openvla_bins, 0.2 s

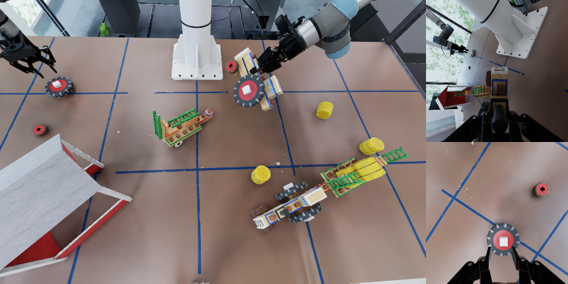R -703 -295 752, -4 42 91, -80 53 -28, 50. L 158 -262 667, -76 44 48, 54 -1 84, 32. Camera 700, 5 -42 -90

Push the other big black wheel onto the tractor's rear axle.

128 128 128 128 128 128 146 128 128 128 128 128 128 65
